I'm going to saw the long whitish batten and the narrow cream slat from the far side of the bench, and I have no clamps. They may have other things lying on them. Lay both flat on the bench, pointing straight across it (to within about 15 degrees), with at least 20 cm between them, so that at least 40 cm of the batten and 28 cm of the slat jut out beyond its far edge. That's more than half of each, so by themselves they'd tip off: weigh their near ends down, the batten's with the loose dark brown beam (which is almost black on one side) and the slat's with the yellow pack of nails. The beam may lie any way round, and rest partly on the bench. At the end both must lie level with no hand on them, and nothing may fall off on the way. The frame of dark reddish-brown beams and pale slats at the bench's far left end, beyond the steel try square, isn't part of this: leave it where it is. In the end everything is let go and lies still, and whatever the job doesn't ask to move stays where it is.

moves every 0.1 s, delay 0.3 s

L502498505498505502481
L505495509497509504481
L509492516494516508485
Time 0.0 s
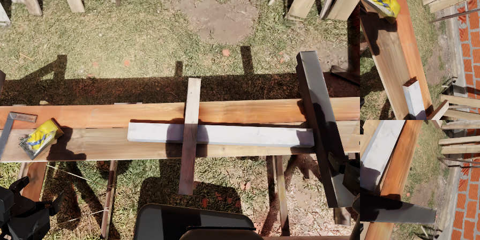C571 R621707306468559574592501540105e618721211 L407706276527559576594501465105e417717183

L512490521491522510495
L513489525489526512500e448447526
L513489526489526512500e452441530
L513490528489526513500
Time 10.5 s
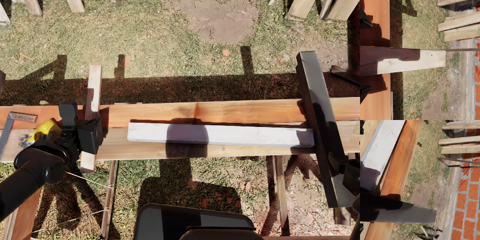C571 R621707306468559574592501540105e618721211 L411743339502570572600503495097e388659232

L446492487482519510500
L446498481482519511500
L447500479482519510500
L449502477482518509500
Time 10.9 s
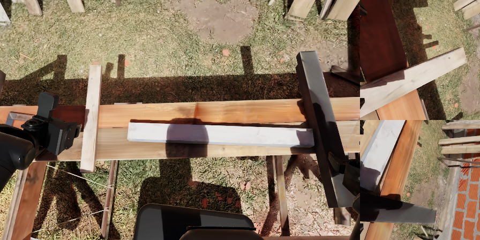C571 R621707306468559574592501540105e618721211 L394740332512587548592508462105e388654232

L452503477483517509500
L462505480486513508500
L470505484490510506500e503504509
L484503491495505503500e500505503
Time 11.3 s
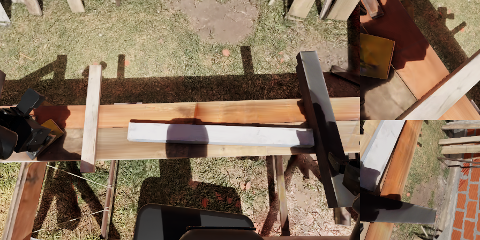C571 R621707306468559574592501540105e618721211 L377739324512596524579506439105e391649238

L495501497
hold
hold
hold
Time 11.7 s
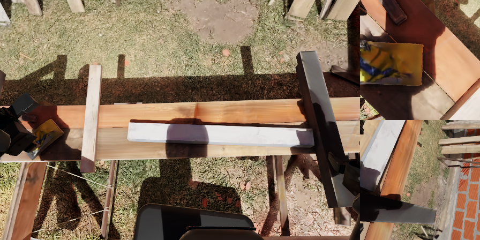C571 R621707306468559574592501540105e618721211 L367741319507599511571503429105e392649242

hold
L505510500
L510519500500501500500
L511526500
L510526502
L506521502
L503516502
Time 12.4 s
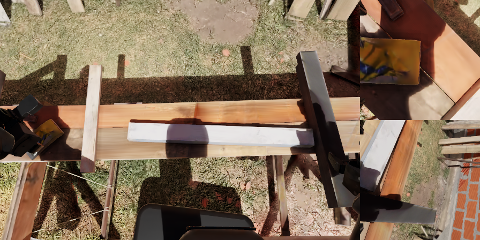C571 R621707306468559574592501540105e618721211 L369745319507599511571503429105e392650243

L501508502500501500460
L501503501500501500460
L500500500500500500460
L500500500500500500460
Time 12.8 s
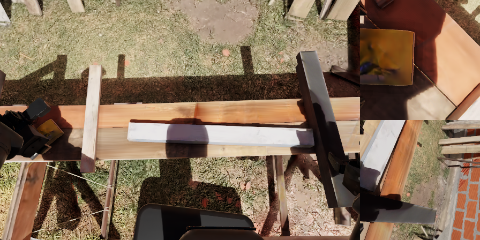C571 R621707306468559574592501540105e618721211 L372753320507599511570503429101e394653246

L500500500500500500460
L500500500500500500460
L500500500500500500460
L500491500
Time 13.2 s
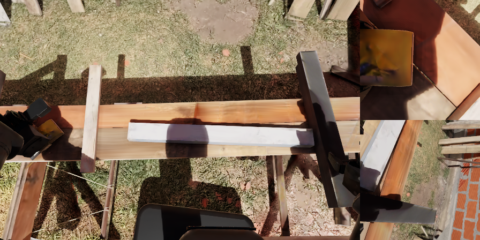C571 R621707306468559574592501540105e618721211 L372753320507599511570503428073e394653246

L500482500
L500473503
L500470504
L500481503
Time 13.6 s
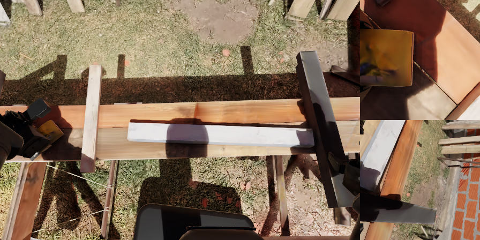C571 R621707306468559574592501540105e618721211 L372752319507599510570502428073e394652245

L499492503
hold
L499498502
L499498502
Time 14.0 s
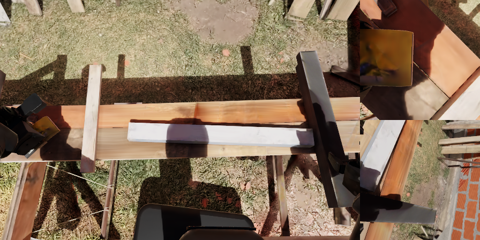C571 R621707306468559574592501540105e618721211 L372744320508599511570502428073e393649242

L499498502
L500499502
L500499501
hold
L511497498500504500490
L521495495500509500490
L538493491500515499490
L549492486500519499490
L558492484500522499490
L560493484500523500490
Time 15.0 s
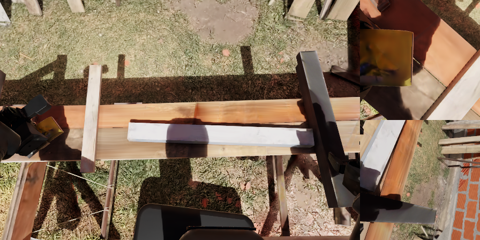C571 R621707306468559574592501540105e618721211 L377742319508599510563503423073e392647240

L557496484499522500490
L552499485499521499490e498502495
L543504487500518499490e498505498
L539507490500515499490
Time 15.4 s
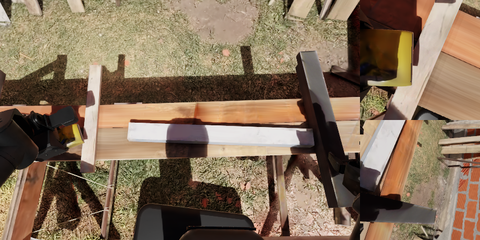C571 R621707306468559574592501540105e618721211 L399739314510599508537503407073e390645234

L525515493500510500490
L513521497500505500490
L504520497
L502515499
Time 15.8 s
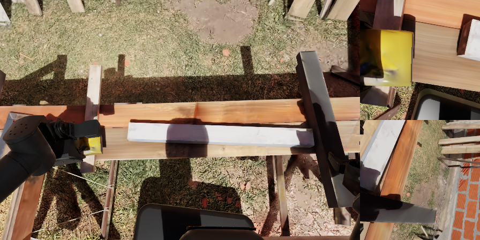C571 R621707306468559574592501540105e618721211 L415741310512599505515503401073e390645234

L501507501
L501502500
L501501499
L501501499
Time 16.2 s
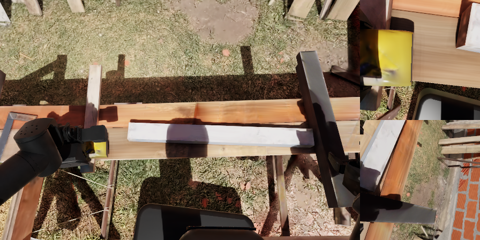C571 R621707306468559574592501540105e618721211 L417747309512599504512503401073e391646238

L501501499
L501501499
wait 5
L501501499500500500524
L501501499500500500524
L500501499500500500522
L499501499499500500508
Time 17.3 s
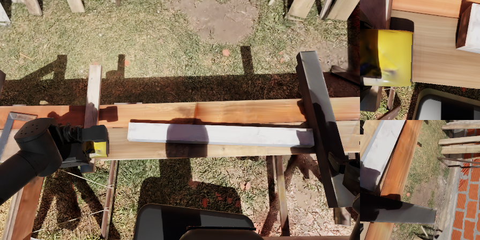C571 R621707306468559574592501540105e618721211 L417748309512599504512503401073e391646238

hold
hold
hold
hold
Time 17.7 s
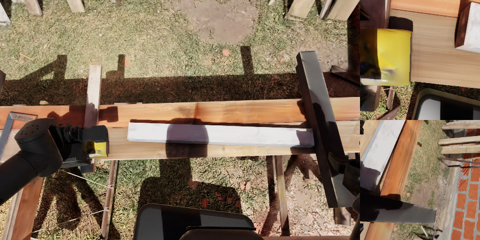C571 R621707306468559574592501540105e618721211 L418748309513599504512503401096e391646238

L498489500
L496479500
L493466495503494500490
L492459487504488499490
L495471478505481498492
L502488484505485498500
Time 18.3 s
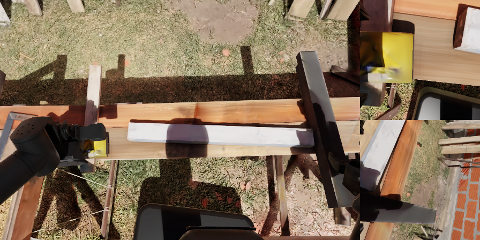C571 R621707306468559574592501540105e618721211 L416740308512599505516503401094e389647232

L510497483504487497500e496510480
L503496485504486498500e499488484
L500497478506480497500
L499498473508473496500
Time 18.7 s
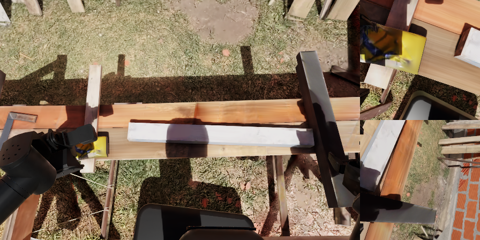C571 R621707306468559574592501540105e618721211 L415733302512598513536508407087e385653219

L499500474509471494500
L500502481511471492500
L501506487512472490500
L502508490513473489500
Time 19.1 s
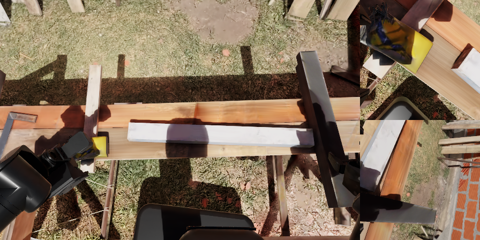C571 R621707306468559574592501540105e618721211 L416731294511595528564514425087e386644210

L502511493514474488500
L502512495515474487500
L503514497514475487500
L504515497514477487500
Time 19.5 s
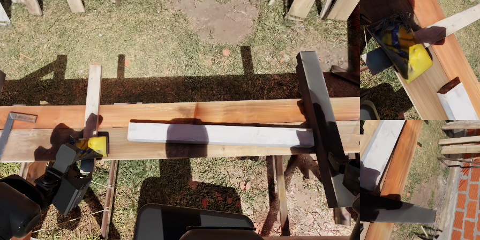C571 R621707306468559574592501540105e618721211 L416733291508586551590516460087e389638197

L504512498511482490500
L503511496507487492500
L502506499504494496500
L501504498
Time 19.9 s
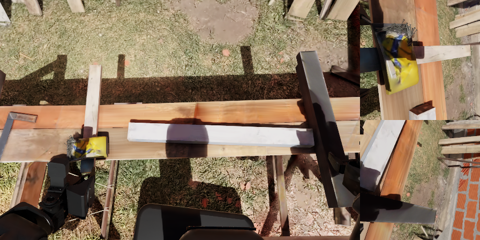C571 R621707306468559574592501540105e618721211 L417736291500571571600505495087e390641191

hold
hold
hold
L499509504
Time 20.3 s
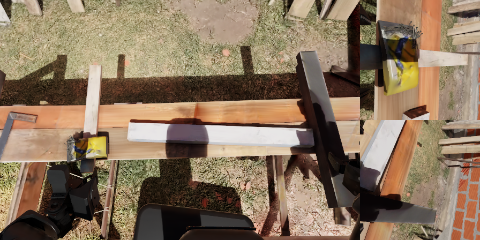C571 R621707306468559574592501540105e618721211 L417738291498567574600500503087e389644192

L498518508
L498523509
L497524508
L498519506
L498515503
L499508501500499500460
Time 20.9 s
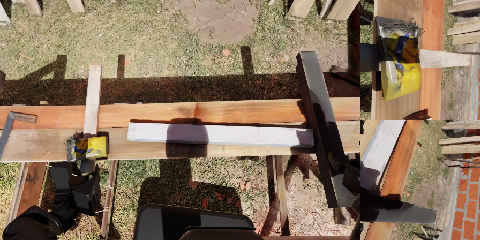C571 R621707306468559574592501540105e618721211 L417746295498567574600500503087e386650197

L500504499500499500460
L500502499500500500460
L500501499499500500460
L499502499499500500460
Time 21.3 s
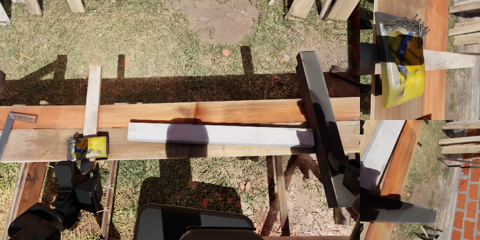C571 R621707306468559574592501540105e618721211 L417749296497567574600500504067e385653200

L499502499499500500460
L499501499500500500460
L499496499497500500490
L499491499494500500490
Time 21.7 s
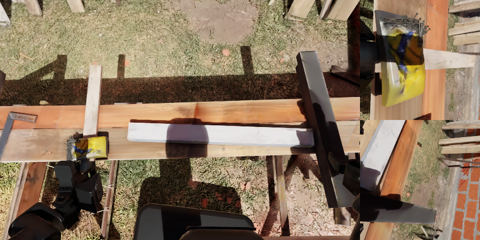C571 R621707306468559574592501540105e618721211 L417749296497567574600500504047e385653200

L499485501494500501490
L500480505495500500490
L501485506
L501491506
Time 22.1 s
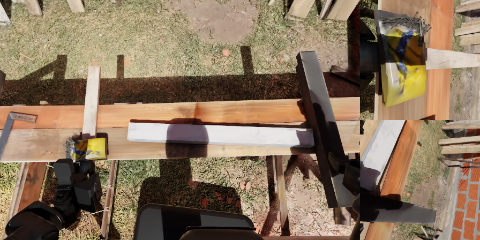C571 R621707306468559574592501540105e618721211 L416748295497572570600500504047e386651199

L501494505
L501494505
L501494505
L501494505
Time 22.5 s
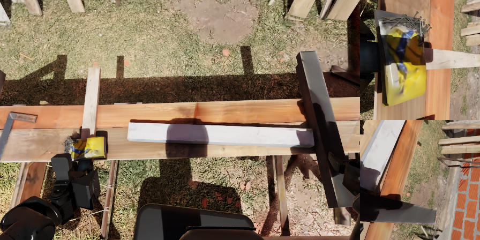C571 R621707306468559574592501540105e618721211 L416745295497575566600500505047e386649198

L501495504
L501497503
L501498502
L500498502
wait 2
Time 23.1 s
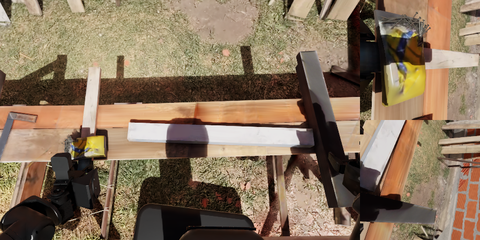C571 R621707306468559574592501540105e618721211 L417744295497574567600500504047e386649198

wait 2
L500501508
L501502517
L501503524
L500503526
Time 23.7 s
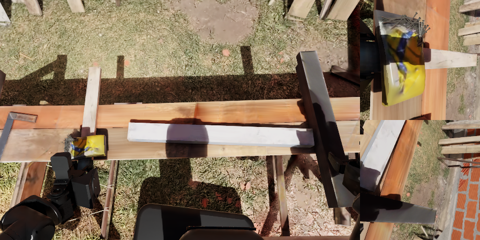C571 R621707306468559574592501540105e618721211 L417744296497574567600500504047e386650199

L499503527
L499503527
L499503527
L499503527500500501490
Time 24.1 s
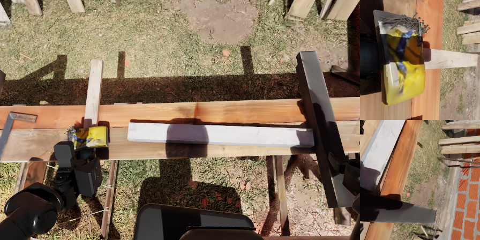C571 R621707306468559574592501540105e618721211 L417745306498574567600499504047e385656205

L499502527
L498502527
L498503526
L499504525
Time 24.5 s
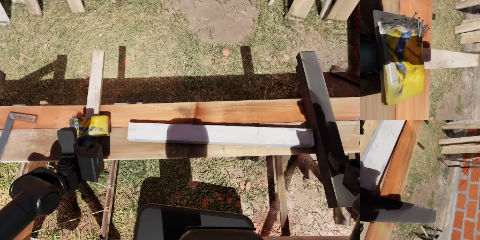C571 R621707306468559574592501540105e618721211 L417746318498574568600500503047e384663214

L499506515503500500490
L498508506506500500490
L498512498505500500490
L499513494503500500490
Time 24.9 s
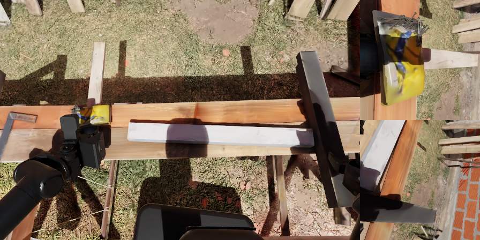C571 R621707306468559574592501540105e618721211 L417746327498572569600500503047e385668219

L500510494
L500508494
L500508494
L500508494
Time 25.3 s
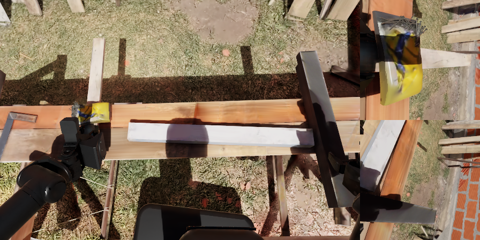C571 R621707306468559574592501540105e618721211 L417747329498566575600500503047e385669219

L500508494
L500507495
L500507495
L500506495
L500505496
L500505496
L500505496498500500524
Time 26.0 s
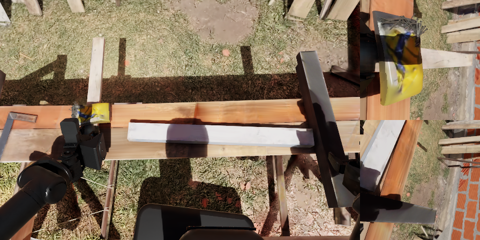C571 R621707306468559574592501540105e618721211 L417748329498566575600500503047e385669219

L500505496498500500524
L500504497499500500521
L499494505502500500507
L499495504
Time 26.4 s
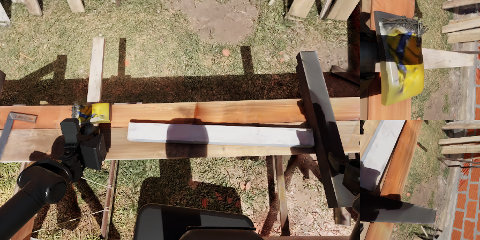C571 R621707306468559574592501540105e618721211 L417750328498567574600500503056e385669219

L500496503
L500497502
L501490495
L501483488
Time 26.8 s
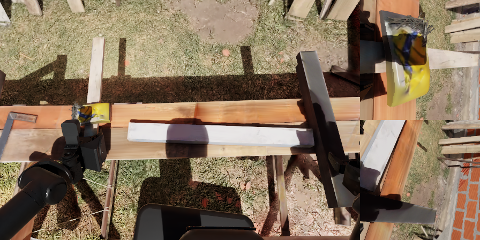C571 R621707306468559574592501540105e618721211 L417750327498568574600500503070e385669218

L521478486500508500535
L540478486499515501535
L557484492499521501525
L563490498500524501508
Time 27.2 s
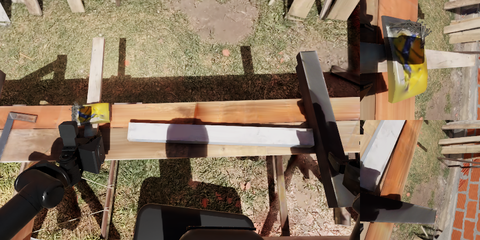C571 R621707306468559574592501540105e618721211 L418746324499568574600500501074e385667217

L566494501499525501500
L565493501499524501500
L565492502499524501500
L565492501499525501500
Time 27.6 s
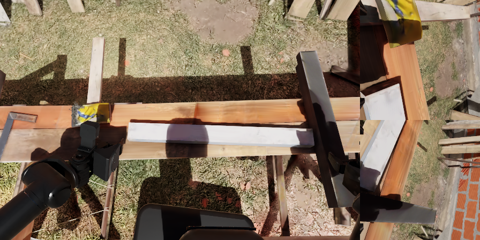C571 R621707306468559574592501540105e618721211 L440741322520569569596502471105e385668220

L563492502500524501500
L563493502500524501500
L564495501499524501500e529528542
L563495501499524501500e534526543
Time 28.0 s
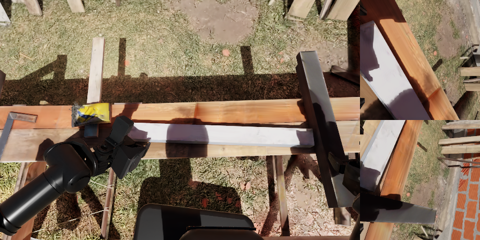C571 R621707306468559574592501540105e618721211 L467739322541571557579502439105e390677233

L563496501498523501500
L562497501499523501500
L563499500499524502500
L562501499498524502500
